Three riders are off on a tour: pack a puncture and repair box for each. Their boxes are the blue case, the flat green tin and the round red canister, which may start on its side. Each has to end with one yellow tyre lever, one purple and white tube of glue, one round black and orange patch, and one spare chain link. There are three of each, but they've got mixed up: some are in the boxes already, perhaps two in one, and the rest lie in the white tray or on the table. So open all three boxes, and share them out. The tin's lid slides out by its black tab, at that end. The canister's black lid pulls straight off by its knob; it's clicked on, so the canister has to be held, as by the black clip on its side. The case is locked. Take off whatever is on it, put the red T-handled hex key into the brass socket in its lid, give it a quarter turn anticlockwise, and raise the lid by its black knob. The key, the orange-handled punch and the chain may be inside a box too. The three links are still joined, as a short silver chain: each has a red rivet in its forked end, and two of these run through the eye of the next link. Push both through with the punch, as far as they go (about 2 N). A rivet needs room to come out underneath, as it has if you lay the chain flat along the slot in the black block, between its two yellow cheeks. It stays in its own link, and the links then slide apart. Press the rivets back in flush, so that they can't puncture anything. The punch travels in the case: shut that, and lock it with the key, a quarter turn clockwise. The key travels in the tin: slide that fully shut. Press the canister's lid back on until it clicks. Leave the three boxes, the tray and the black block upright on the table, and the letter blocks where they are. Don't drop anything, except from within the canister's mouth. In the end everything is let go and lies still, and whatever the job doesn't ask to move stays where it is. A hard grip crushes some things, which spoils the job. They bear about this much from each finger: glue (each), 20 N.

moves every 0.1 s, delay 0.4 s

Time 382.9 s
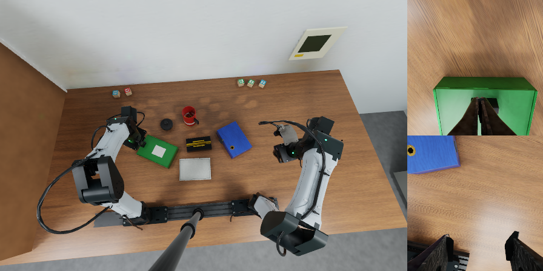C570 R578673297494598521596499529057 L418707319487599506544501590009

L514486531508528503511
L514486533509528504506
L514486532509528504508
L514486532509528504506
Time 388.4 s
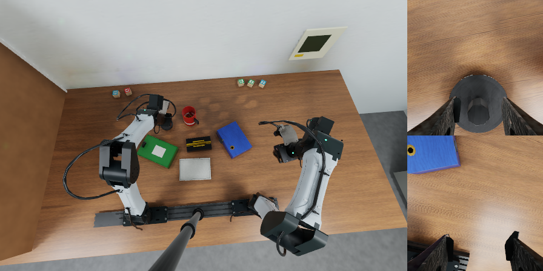C570 R578673297494598520596499529057 L447712350505592539599500488045

L499511493497499500491
L499511493497499500491
L499510493497499500482
L499507494498500500482
L499504497499500500482
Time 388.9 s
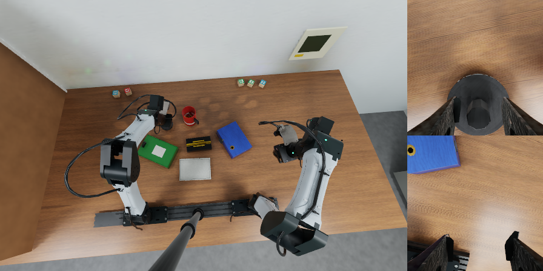C570 R578673297494598520596499529057 L447714350505592538599500488041

L500502498499500500485
L500502498499500500486
L500502498499500500491
L500502498499500500491
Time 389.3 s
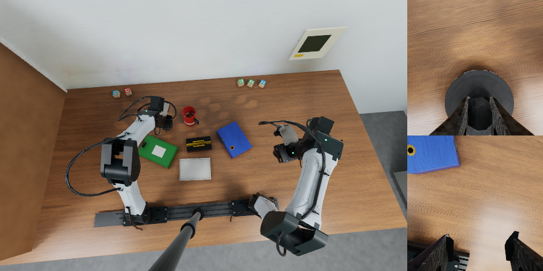C570 R578673297494598520596499529057 L447716349504593536599500488021

L500502498499500500491
L500502498
L500501498
L500502498
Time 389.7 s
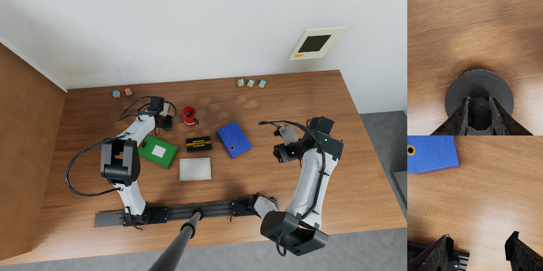C570 R578673297494598520596499529057 L447716349504593536599500488021

L500501498
L500501498
L500501498
L500501498
L500501498
L500501498
L500501498
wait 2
L502487502
L503473505
L516454503501504500490
L529436506506507499490
L542420509511510498490
L536424518515509497490
L523435524517505496490
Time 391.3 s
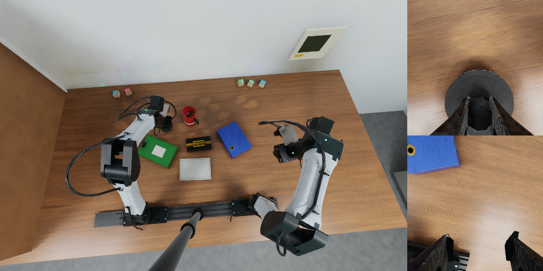C570 R578673297494598520596499529057 L446715344503596526599500489021

L524434517515506496490
L534426507512508497490
L531428512514508496490
L525436519517506495490
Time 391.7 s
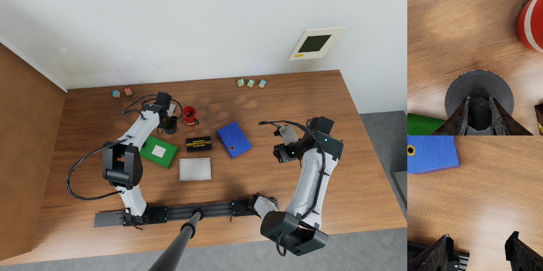C570 R578673297494598520596499529057 L456704341505597524598500480021

L526433512515506495490
L530437506513507496490
L535438507515508495490
L533444507515508495490
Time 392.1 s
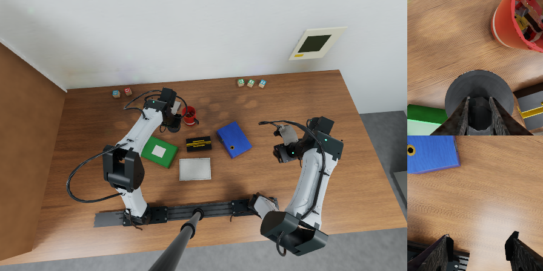C570 R578673297494598520596499529057 L462696339507597524597500474021

L525449507513506495490
L517458511513503495490
L512464513513502495490
L510469513513502495490
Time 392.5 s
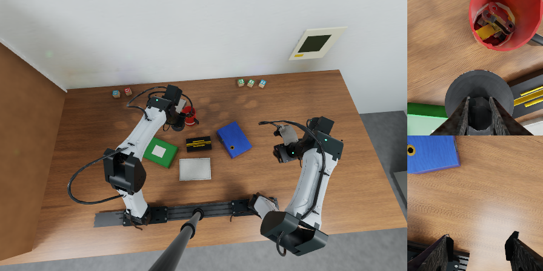C570 R578673297494598520596499529057 L469690336508597522595499468021

L509472512512502495490
L508476508510502496490
L507477508510502496490
L507477508510502496490
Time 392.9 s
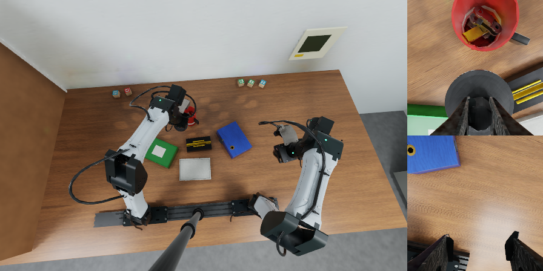C570 R578673297494598520596499529057 L471689337509596524594499466021

L507475508510502496490
L507471509510501496490
L507468510511501496490
L507468510511502496490
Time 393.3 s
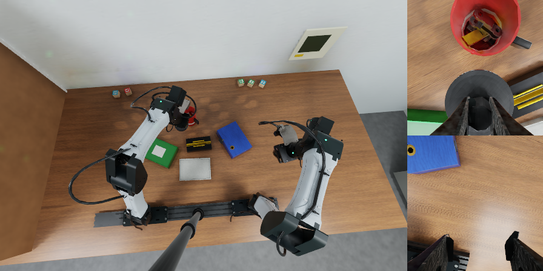C570 R578673297494598520596499529057 L471691337510596525594499466021

L507468509511502496490
L507467509510502496490
L506471507509501497490
L506481506506501498490
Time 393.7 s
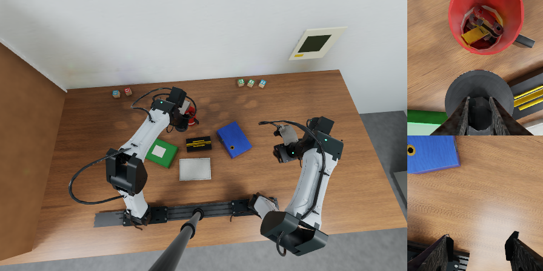C570 R578673297494598520596499529057 L471692337510596525594499466021

L505489506504501499490
L503493505
L502495505
L501498503
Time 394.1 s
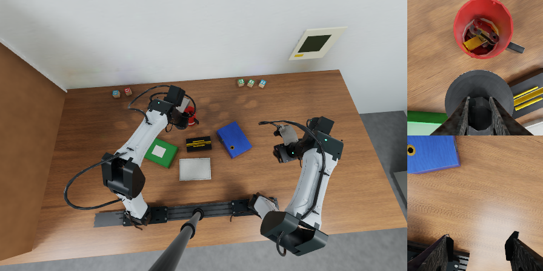C570 R578673297494598520596499529057 L472686338512594531594499466021

hold
hold
hold
L504500510
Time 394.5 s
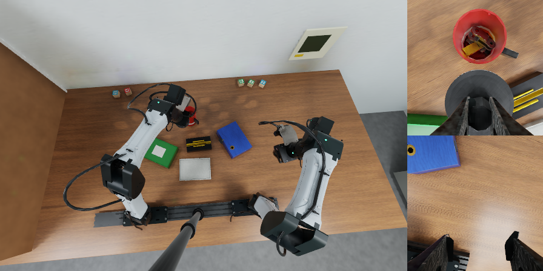C570 R578673297494598520596499529057 L473684339513594533594499465021

L508499520
L511503529
L511515528496500502490
L507520518495500502490
L506520515495500502490
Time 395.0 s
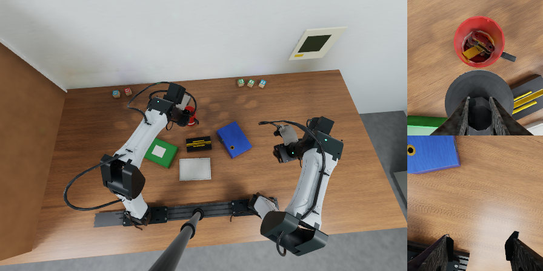C570 R578673297494598520596499529057 L474681341514592536594499465021

L505517514496500502490
L506517516497500502490
L503519510495500502490
L501523505495500502490
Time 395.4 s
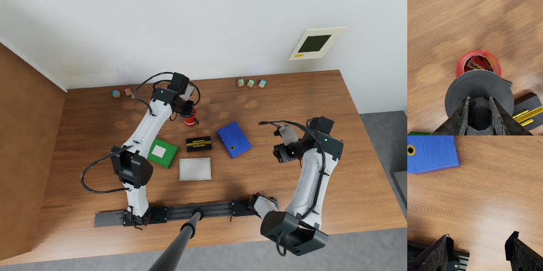C570 R578673297494598520596499529057 L478680351514592536594499465021

L500525502496500502490
L500527501496500502490
L499529499494500502490
L497533496493500503490
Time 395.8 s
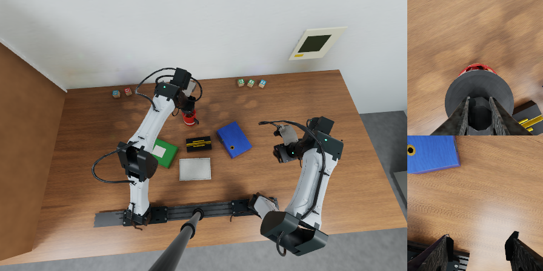C570 R578673297494598520596499529057 L480680356515592537594499465021

L498536496493500503490
L497537496493500503490
L497535494492500503490
L496532493492500503490
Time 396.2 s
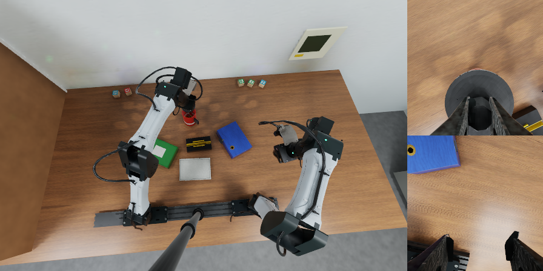C570 R578673297494598520596499529057 L480680357515591539593499465021

L496531494492500503490
L496531494492500503490
L496530494492500503490
L496530494492499503490
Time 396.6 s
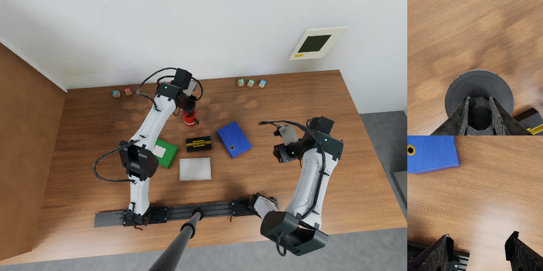C570 R578673297494598520596499529057 L480682358516590540593500464021

L497526494493499503490
L497517495495499502490
L498506497
hold
hold
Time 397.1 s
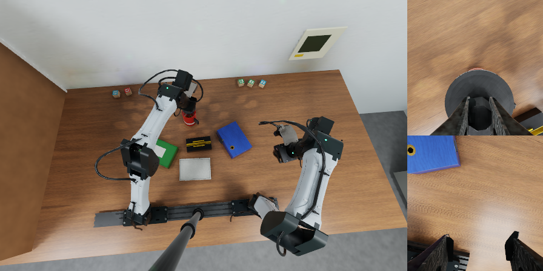C570 R578673297494598520596499529057 L480688357514593535593500464021

hold
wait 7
L499500500
L498502500
L498504500
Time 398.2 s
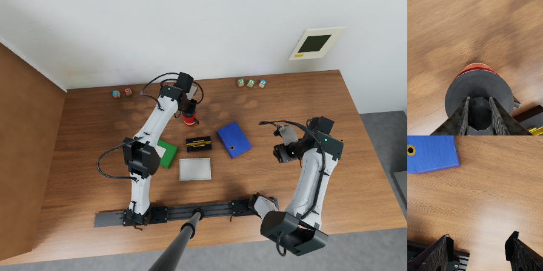C570 R578673297494598520596499529057 L480690356513594533594499465021

L499503501
L498503500
L498503499
L499500499
L499502499
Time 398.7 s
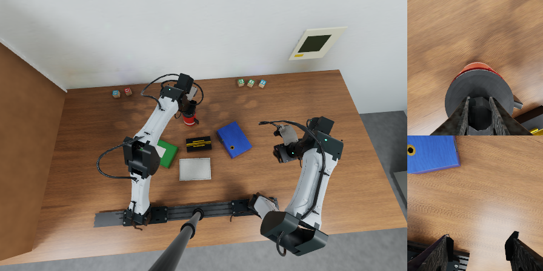C570 R578673297494598520596499529057 L480692356512594533594500465021

L499505499
L499506499
L499506499
L499506499
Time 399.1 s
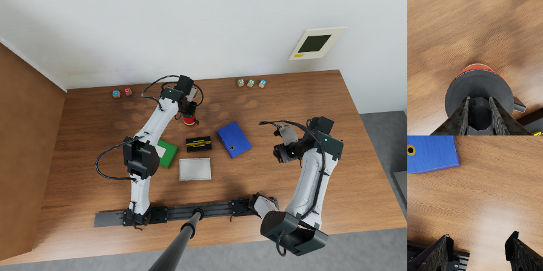C570 R578673297494598520596499529057 L479693356513594533594500465021

L499505500
L499506500
L499505500
L499505500
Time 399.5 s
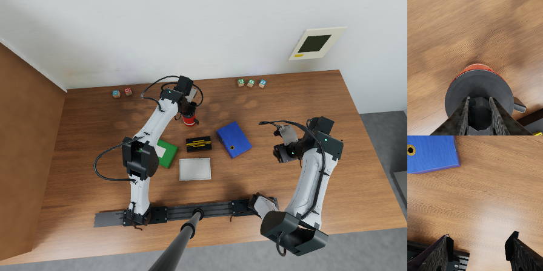C570 R578673297494598520596500529057 L479693356513593534594500465021

L499505500
L499505500
L499505500
L499505500
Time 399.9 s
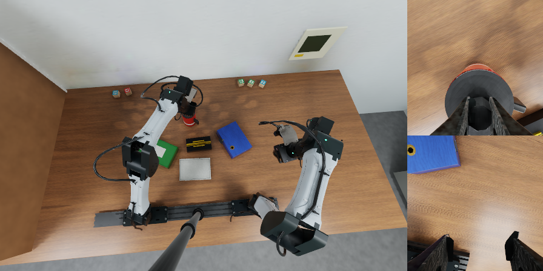C570 R578673297494598520596500529057 L479693356513593534594500465021

L499505500
L499505500
L499505500
L499505500
L499505500
L500502501
L500499502
L500499503
L501499503
L501499503500500500524
L501499503500500500524
L501499503500500500515
L501498503
L501496504
L501496504
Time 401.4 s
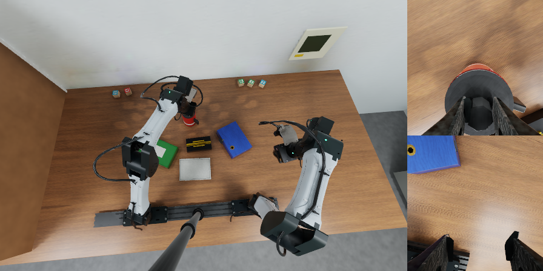C570 R578673296494598520596500529057 L479693355513593534594500465043

L502486505
L502476505
L502462506
L501454505
